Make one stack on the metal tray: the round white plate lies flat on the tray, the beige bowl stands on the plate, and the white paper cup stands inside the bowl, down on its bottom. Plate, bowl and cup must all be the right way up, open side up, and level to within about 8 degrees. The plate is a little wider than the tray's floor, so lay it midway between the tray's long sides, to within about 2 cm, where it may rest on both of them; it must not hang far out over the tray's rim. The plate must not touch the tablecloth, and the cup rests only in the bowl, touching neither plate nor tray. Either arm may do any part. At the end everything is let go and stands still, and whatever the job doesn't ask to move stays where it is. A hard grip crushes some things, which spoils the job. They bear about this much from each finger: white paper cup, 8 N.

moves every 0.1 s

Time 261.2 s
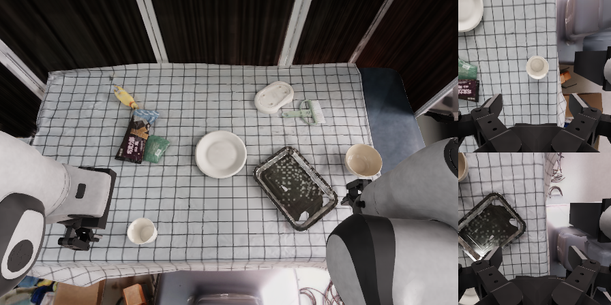C567 R564644271501600498495498400085e556557156 L438643277504600501496501400085e431558159

L504509511496496498460
L508517523493492496460
L512524532490489495460
L514531540487487494460
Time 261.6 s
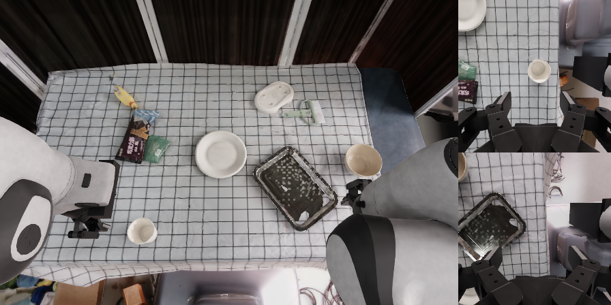C567 R564644271501600498495498400085e556557156 L440645281507600497501497400058e431555166

L515534545485486493460
L514534545485486493469
L514534547485485493478
L514534547485485493488
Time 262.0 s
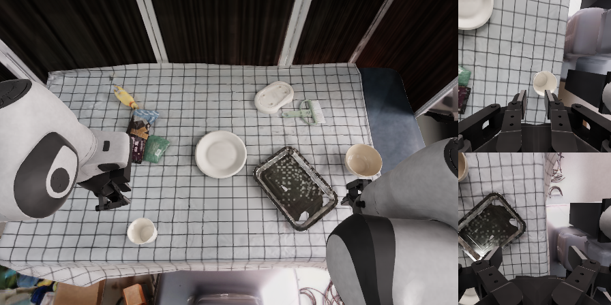C567 R564644271501600498495498400085e556557156 L444654291514598486513484402023e432550187

L513532546486485493500
L514532545486485493500
L514532545485485493500
L514530542485486493500
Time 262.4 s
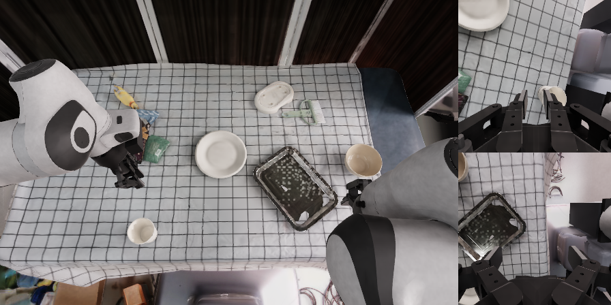C567 R564644271501600498495498400085e556557156 L448663303523595478525473407022e433551208

L514530542485486493500
L514530543485486493500
L514530542485486493500
L513530543484486493500
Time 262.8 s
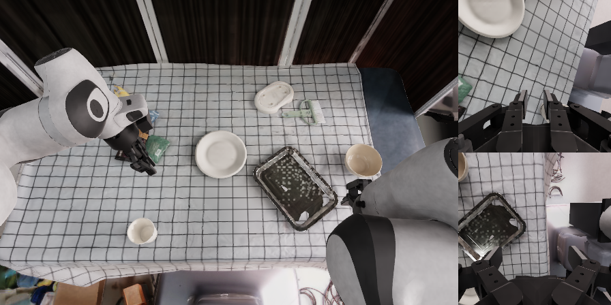C567 R564644271501600498495498400085e556557156 L452671314532590471535460415022e434556227

L514531543484485493500
L513531543485486493500
L514531543485486493500
L514531544485486492500
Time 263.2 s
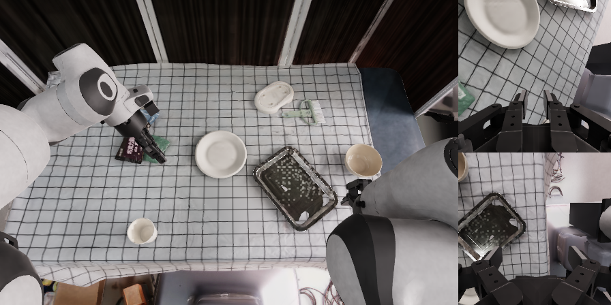C567 R564644271501600498495498400085e556557156 L456679324542584465543448426022e434565243

L514530543485486492500
L514531544485486492500
L515531544485486492500
L515531543485487492500
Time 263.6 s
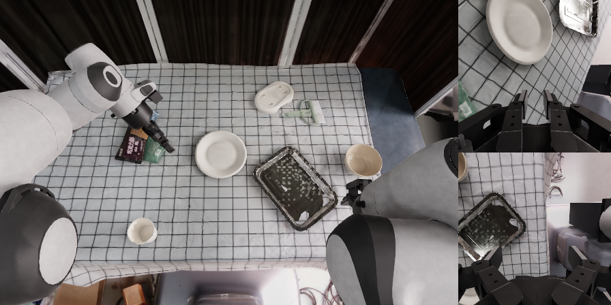C567 R564644271501600498495498400085e556557156 L459687335552576462549437440022e432578256

L516531544485487492500
L516531544485487492500
L515529543486488492500
L512522534489491494500
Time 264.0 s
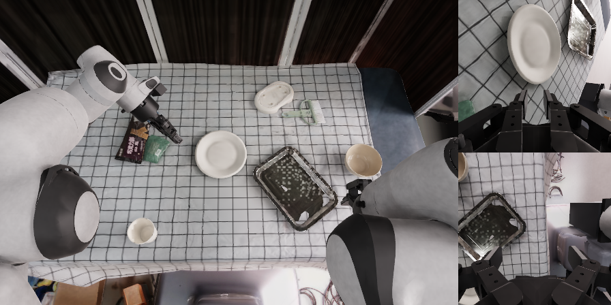C567 R564644271501600498495498400085e556557156 L463695345561568460551427454022e430593266

L510519530491492494500
L510515526492493495500
L509512524492493495500
L508511521493494495500
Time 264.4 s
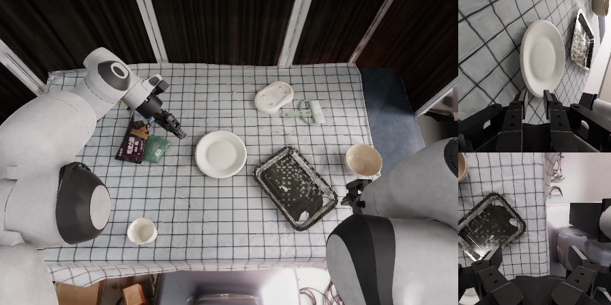C567 R564644271501600498495498400085e556557156 L465699352566564460552423462022e429604271

L507510518494495496500
L506509515494495496500
L506508513495496496500
L506507512495496496500
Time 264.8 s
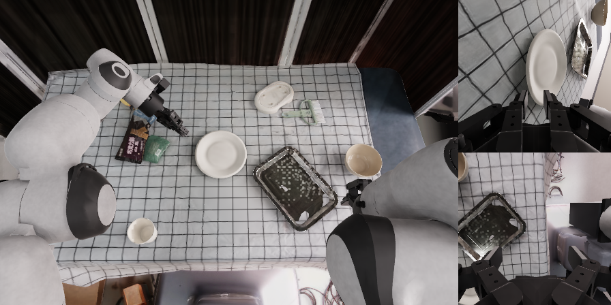C567 R564644271501600498495498400085e556557156 L467702355568561461552421467022e428611274

L505507511495496496500
L505506510495496496500
L504504508496497497500
L503503506497498497500
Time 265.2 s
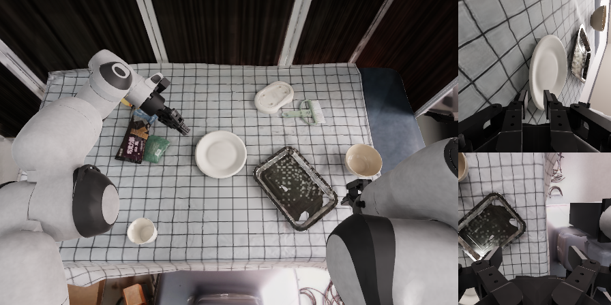C567 R564644271501600498495498400085e556557156 L467703358570560461552420470022e427616275

L503501504498499497500
L503500502498499497500
L503500501497499498500
L503500501497499498500
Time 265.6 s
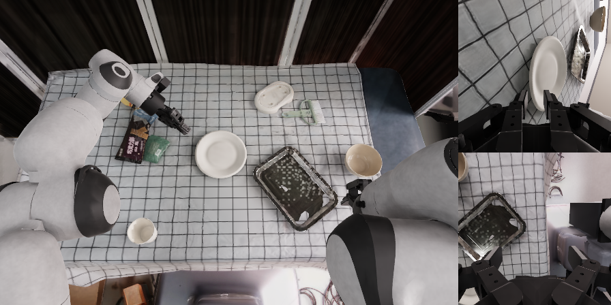C567 R564644271501600498495498400085e556557156 L467703358570559461551419470022e427617275

L502501501498499498500
L501502501
hold
hold
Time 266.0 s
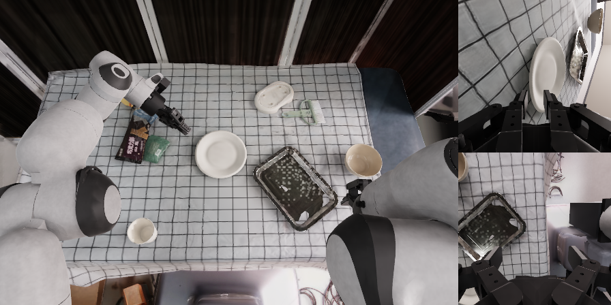C567 R564644271501600498495498400085e556557156 L468704358572557460550418472022e426620275

hold
L501498500
hold
hold
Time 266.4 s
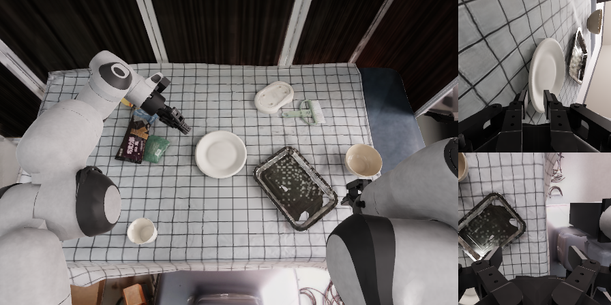C567 R564644271501600498495498400085e556557156 L468704358572557460550418472022e427620275

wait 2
L510508492
L519516485
L520517484
L523520483
L520519484
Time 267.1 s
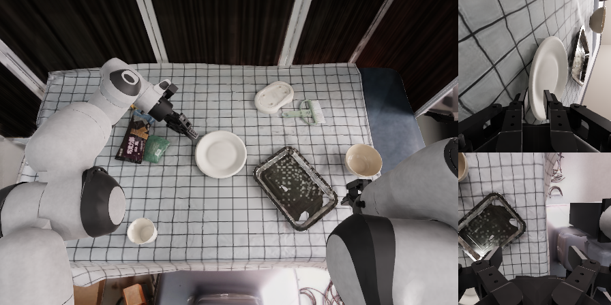C567 R564644271501600498495498400085e556557156 L474709355572556459550417474022e429620275

L516516486
L511511488
L509507489
L508504490503500501500
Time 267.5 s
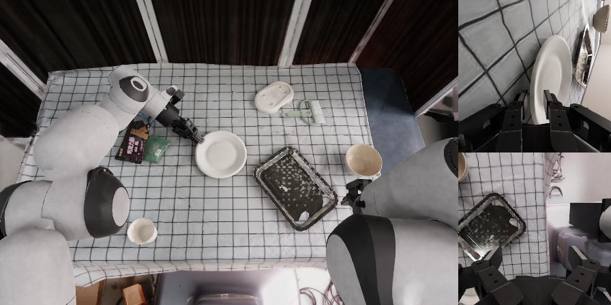C567 R564644271501600498495498400085e556557156 L478713353572556459549417474022e431619275

L508504489503500501500
L509506489
L508506489
L508506489
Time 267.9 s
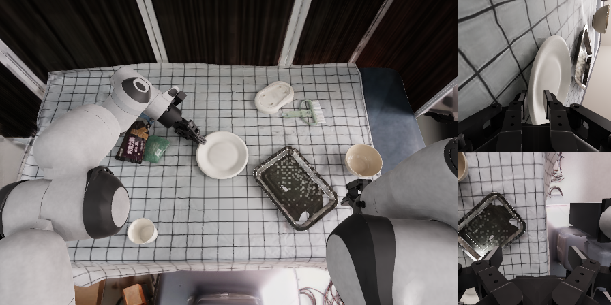C567 R564644271501600498495498400085e556557156 L480713352572556459550417474022e431617275

L509507489
L509507488
L508506489
L505506491503501501500
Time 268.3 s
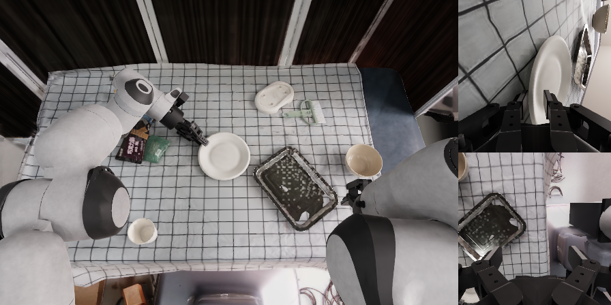C567 R564644271501600498495498400085e556557156 L482713351572556459549417474022e432616275

L503506492503501501500
L502506492
L502506493
L502506493
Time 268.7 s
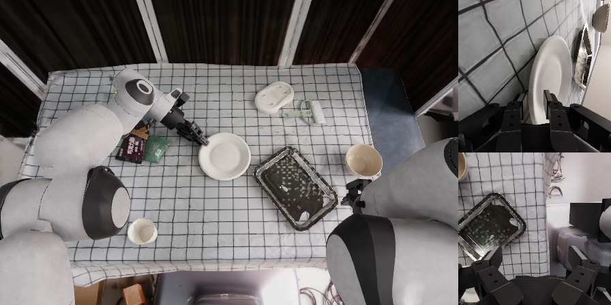C567 R564644271501600498495498400085e556557156 L482713351572556460549417473022e432615275

L502506493
L501506493
L501506493
L500505494
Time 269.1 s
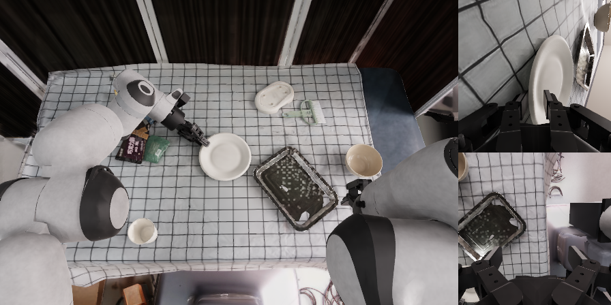C567 R564644271501600498495498400085e556557156 L483713350572558461550418471022e433613274

L500505494
L499505495
L499505496
L499505496
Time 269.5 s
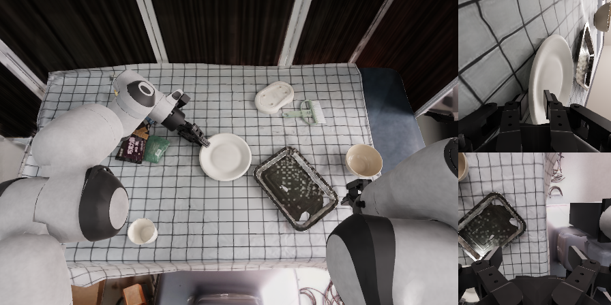C567 R564644271501600498495498400085e556557156 L483713350572558461550418471022e433612274

L499505497
L499505497
L499505497
L499505497
L499505497
L499505497
L499505497
L487499503
L475494510
L467483514
L461471519
L478479511
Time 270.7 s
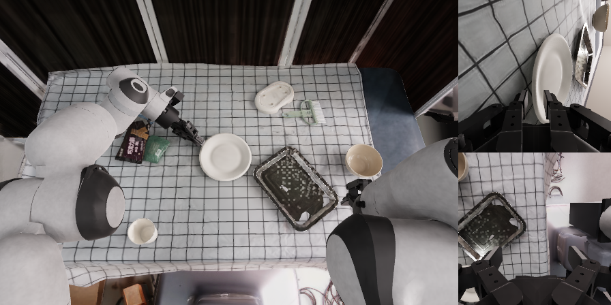C567 R564644271501600498495498400085e556557156 L477711352572557462550418471022e431612274

L498490502
L509497496
L516505492
L516507494
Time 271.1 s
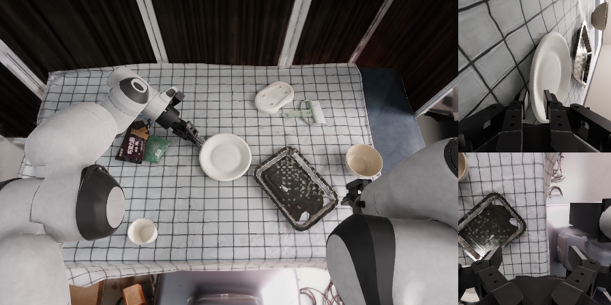C567 R564644271501600498495498400085e556557156 L480711350572557460550418472022e432612274

L513508496
L508504499
L500500500
L500500500500500500500
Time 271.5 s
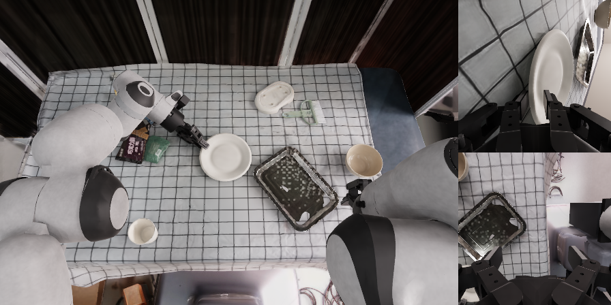C567 R564644271501600498495498400085e556557156 L482713348571557460550418472022e433612274

hold
hold
hold
R500500500500500500460 L500500500500500500478
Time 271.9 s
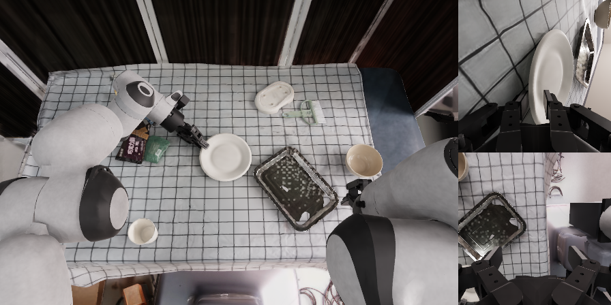C567 R564644271501600498495498400083e556557156 L482713348571557460550418472021e433612274

R500500500500500500460 L500500500500500500478
R500500500500500500460 L500499501500500500481
R500500500500500500460 L499497504500500500491
R500500500500500500467 L498497504501500500493
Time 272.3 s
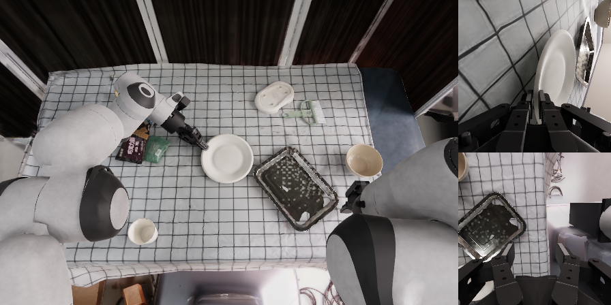C567 R564644271501600498495498400049e556557156 L483714347571557459550418472007e433611274

R500500500500500500476 L497498504500500500493
R500500500500500500485 L497498504500500500493
R500500500500500500494 L497498504
L497498504
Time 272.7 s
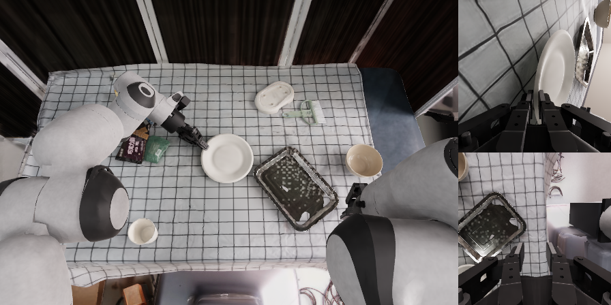C567 R564644271501600498495498400030e556557156 L483713348571557459549418472007e433611274

L497499503
L498500502
L498501501
L499502500
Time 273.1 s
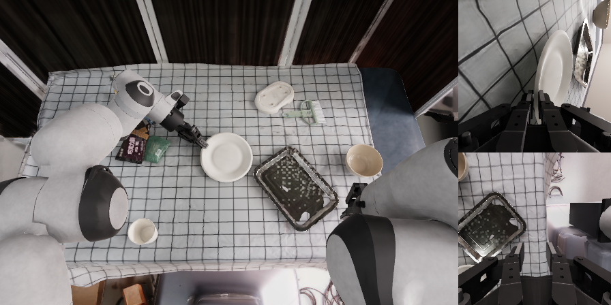C567 R564644271501600498495498400030e556557156 L482713348572557460549418472007e433611274

L499503500
L500503500
R508509509501502500500 L501492499
R516518518503503500500 L503481498
R524526525503505499500 L504471498
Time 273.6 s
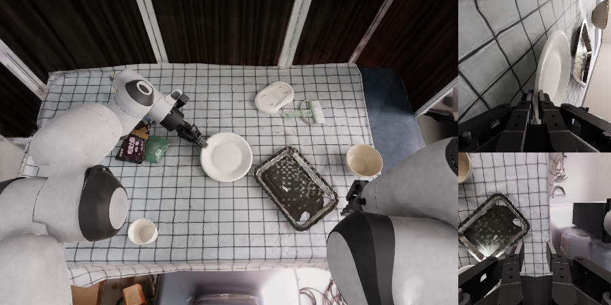C567 R566646274500600500494500400030e556556158 L482711348572557459549418472006e433611274

R530533528503506499500 L513462494
R532536529503506499500 L520456490
R532536529503505499500 L527455484500500500495
R531535529503505499500 L535459477499500499495
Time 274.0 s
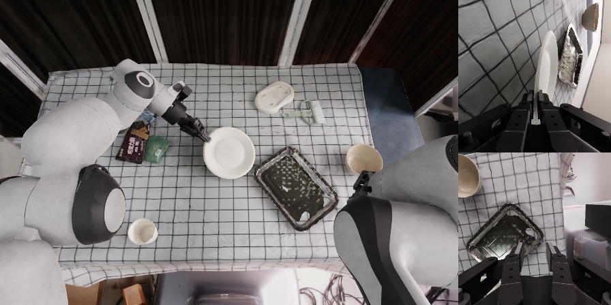C567 R574654283501600505488505401030e557553168 L487702349572557459549418471005e434606272

R531534529503505499500 L540464472
R531533530503505499500 L542469471498499498495
R532532531503505498500 L545476470498498498495
R532532533503504498500 L547482470498497497495
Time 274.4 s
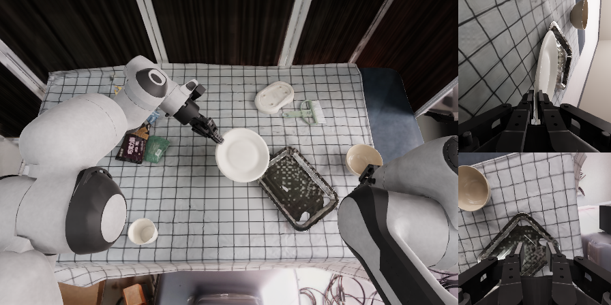C567 R581664291502600509482509402030e559550180 L498695344572555457547417471005e438599270

R532532533503504498500 L547486470498497497495
R532532533503504499500 L547489470498497497495
R533533533503505499500 L547490470498497498495
R533533533503505499500 L546490470499497498495
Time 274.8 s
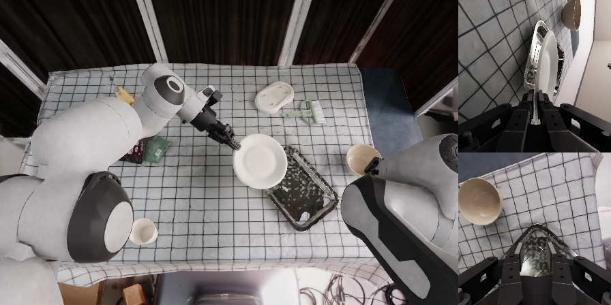C567 R590672299504599513477514404030e561550194 L511694338573553456545415473005e442596268

R532533534503505499500 L546490470499497498495
R531534535503505499500 L545489471499497498495
R529532533503504500500 L542490472498497498495
R522525526502503500500 L531490477499497499495
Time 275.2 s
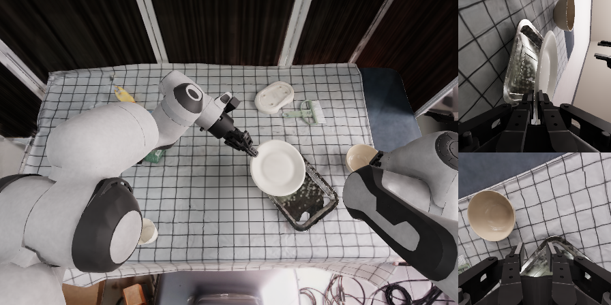C567 R597680307505598516472517406030e564552207 L524694332574551456543414474005e446594266

R520522523502502500500 L526491479499497499495
R518518520502502500500 L522490481499497499495
R516516518 L520490482499497499495
R515514516502502500500 L519490483499497499495
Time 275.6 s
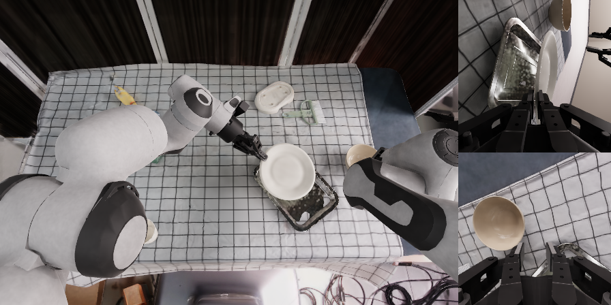C567 R602685312506598518470519407030e566554216 L531694329575550456542413474005e448594266

R514513513 L517491484499497499495
R512512511 L514491485499497500495
R511510510 L513491486499497500495
R510509510501501500500 L512491486
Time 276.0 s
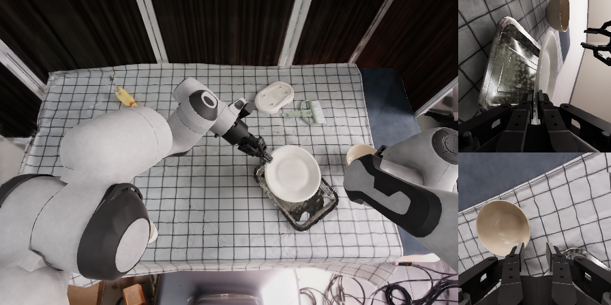C567 R604688315506598519468520407030e567556220 L534694328575549456542413475005e449594265

R510509510 L512491486
R509509509 L512491486
R508508507 L509491487
R506506505 L506491488
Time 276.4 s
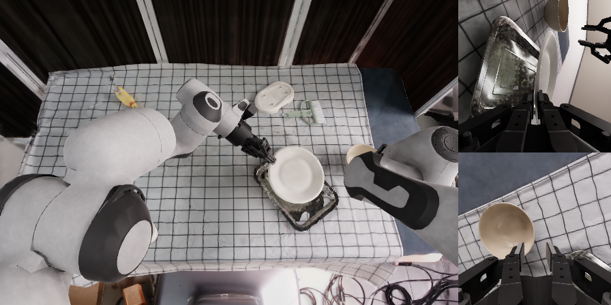C567 R606689317507598519467520408030e568557222 L537694327575549456542413475005e450593265

R505504503 L504491489
R504503503 L503492490
R503503502 L502493489
R503503502 L501497489
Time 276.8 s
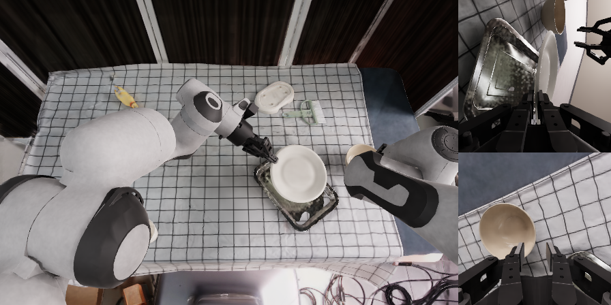C567 R606689317507598519467520408030e568557223 L538691326576549458542413476005e450591264

R503503502 L500501490
R502502501 L499503494
R501501501 L499504498
L499503501
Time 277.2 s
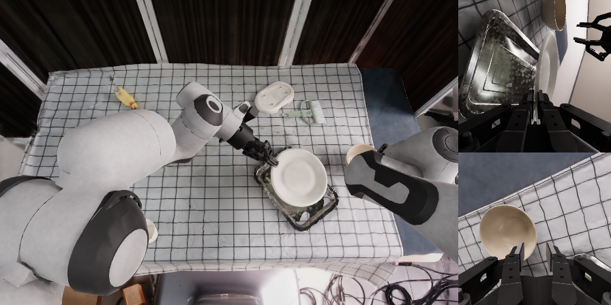C567 R607690317507598519468520408030e568558223 L537691323576549457543413477005e450589262

L500502502
L500501503
L500501503
L500501503
L500501503
L500501503
L500501503
L501501503
L501501502
